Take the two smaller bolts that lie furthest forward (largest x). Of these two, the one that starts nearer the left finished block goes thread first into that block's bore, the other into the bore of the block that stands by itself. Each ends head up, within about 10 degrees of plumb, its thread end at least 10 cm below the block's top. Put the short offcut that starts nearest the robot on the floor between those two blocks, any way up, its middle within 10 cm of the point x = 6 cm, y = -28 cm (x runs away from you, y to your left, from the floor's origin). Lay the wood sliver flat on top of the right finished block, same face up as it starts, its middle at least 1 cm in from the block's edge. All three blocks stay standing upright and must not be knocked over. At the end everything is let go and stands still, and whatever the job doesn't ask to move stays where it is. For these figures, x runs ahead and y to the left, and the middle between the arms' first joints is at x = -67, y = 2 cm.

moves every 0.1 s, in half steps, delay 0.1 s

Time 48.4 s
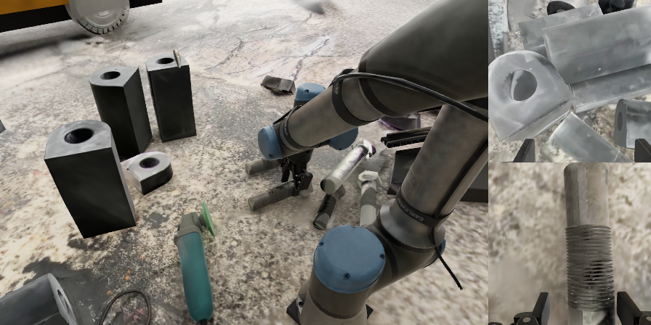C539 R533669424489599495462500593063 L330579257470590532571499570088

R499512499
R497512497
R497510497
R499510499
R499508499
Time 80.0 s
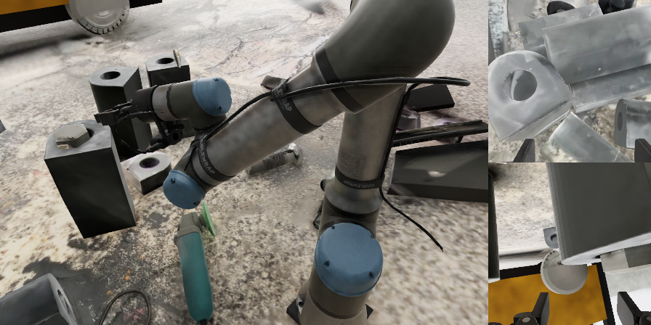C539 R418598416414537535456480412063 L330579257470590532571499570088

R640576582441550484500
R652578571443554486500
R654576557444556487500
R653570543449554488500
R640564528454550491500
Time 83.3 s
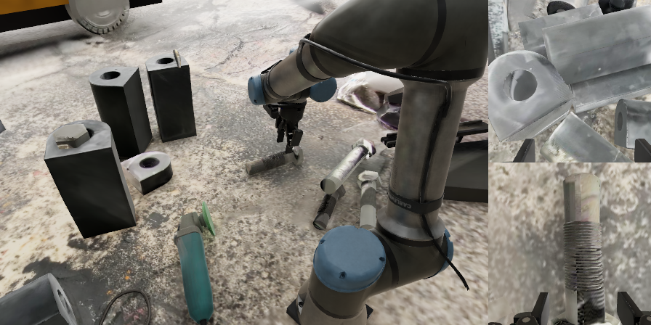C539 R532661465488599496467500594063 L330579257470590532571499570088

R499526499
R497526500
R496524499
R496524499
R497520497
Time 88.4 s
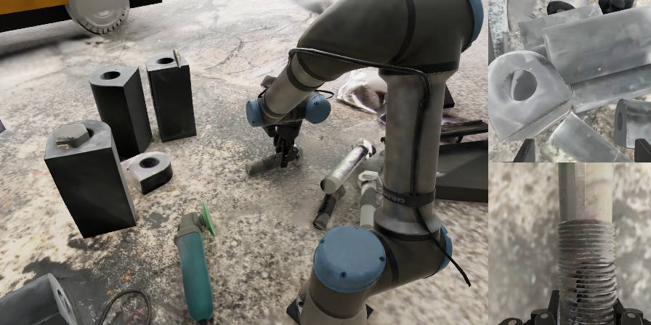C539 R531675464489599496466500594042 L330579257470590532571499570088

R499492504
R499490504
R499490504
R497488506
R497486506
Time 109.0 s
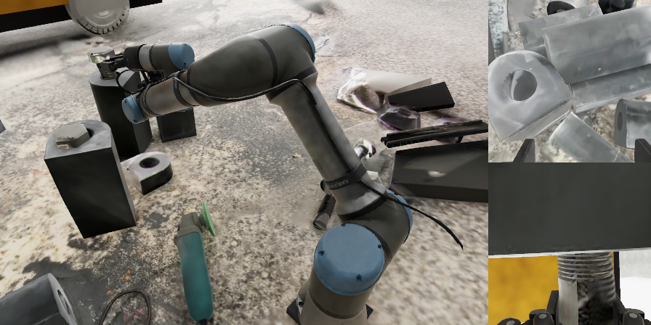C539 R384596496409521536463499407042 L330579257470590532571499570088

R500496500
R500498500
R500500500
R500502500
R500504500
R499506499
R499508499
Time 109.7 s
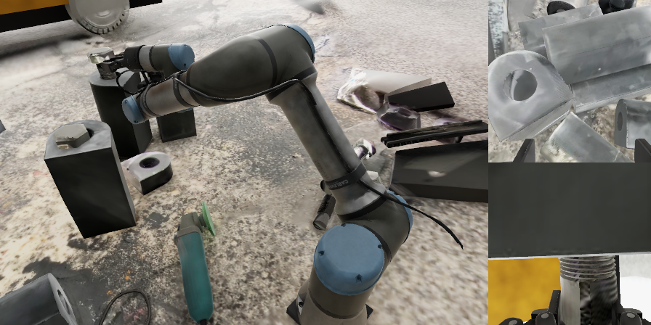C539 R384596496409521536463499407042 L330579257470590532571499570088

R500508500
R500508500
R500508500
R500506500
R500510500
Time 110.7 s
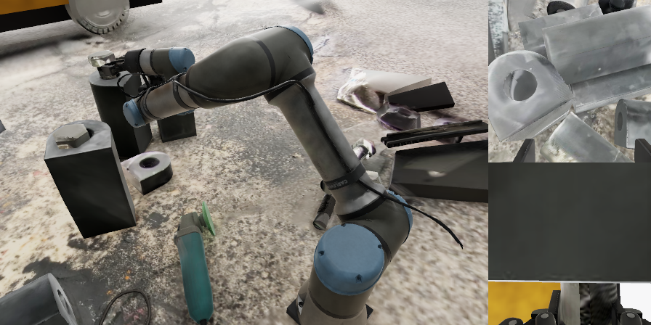C539 R384599496409521536463499407042 L330579257470590532571499570088

R500504500500500500540
R500500500500500500532
R500500500500500500520
R501498501500500500507
hold
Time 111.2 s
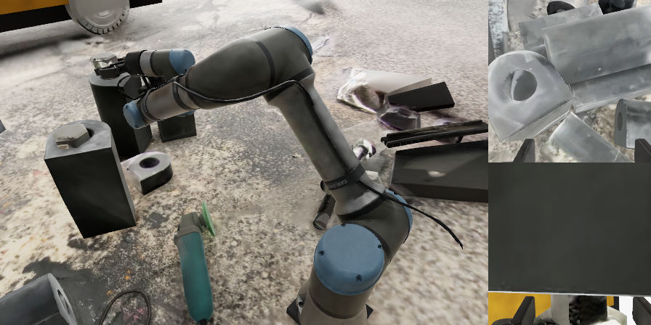C539 R384599496409520535464499407087 L330579257470590532571499570088

hold
hold
R511502497
R521500492
R529500489498500496500
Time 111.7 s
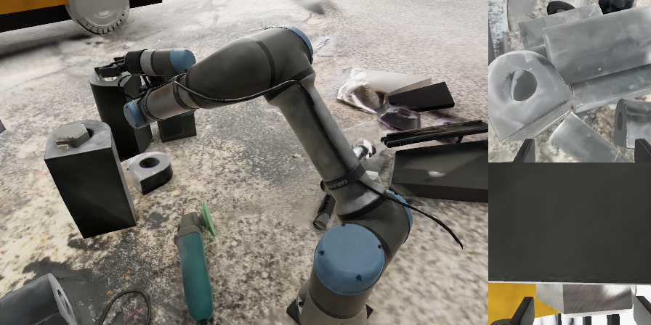C539 R385598495409519535464499407087 L330579257470590532571499570088

R525506490
R524506492
R518510495
R517502496
R515492495
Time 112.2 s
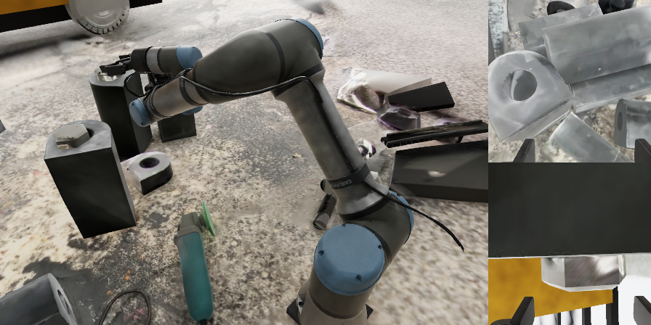C539 R390596493409520535464500407087 L330579257470590532571499570088

R517484494
R517484494
R515486495
R515486495
R510496498
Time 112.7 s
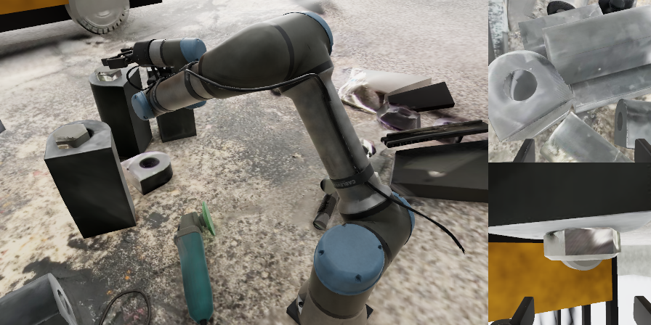C539 R394590492409520535464500407087 L330579257470590532571499570088

R506506500
R501514501
R500514500
R500514500
R501514501
R501510501
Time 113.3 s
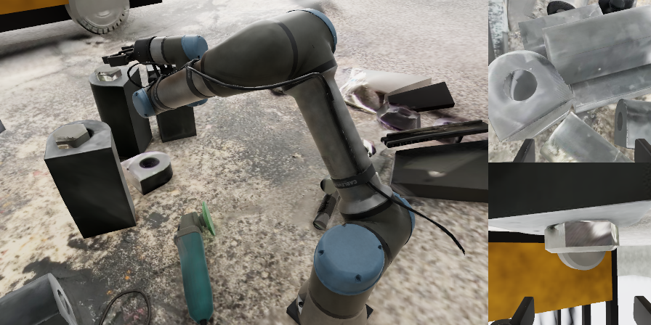C539 R395589492409521535464500407087 L330579257470590532571499570088

R500508500
R500506500
hold
hold
hold
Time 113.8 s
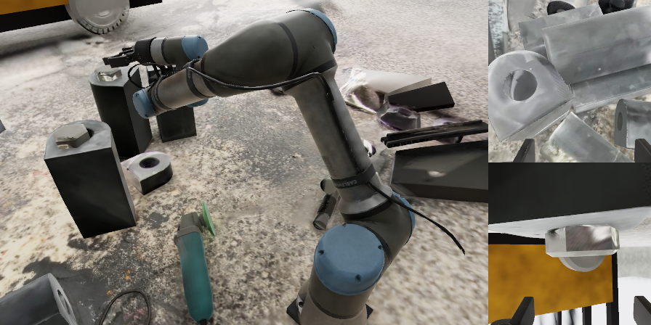C539 R395590492409521535464499407087 L330579257470590532571499570088

hold
hold
hold
hold
hold
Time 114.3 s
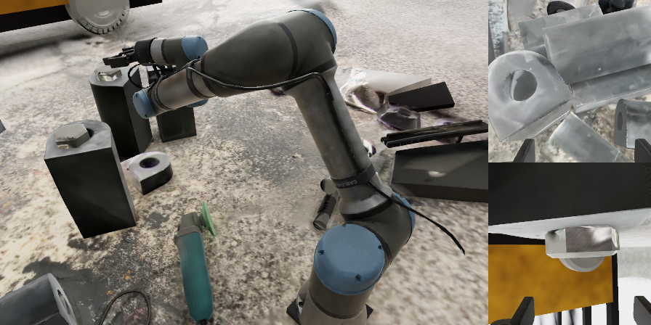C539 R395590492409521535464499407087 L330579257470590532571499570088

hold
hold
hold
hold
hold
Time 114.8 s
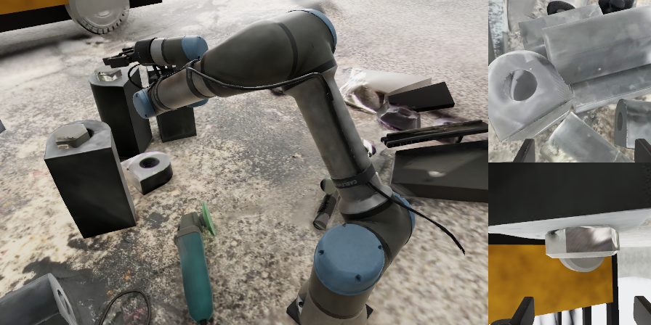C539 R395590492409521535464499407087 L330579257470590532571499570088

done
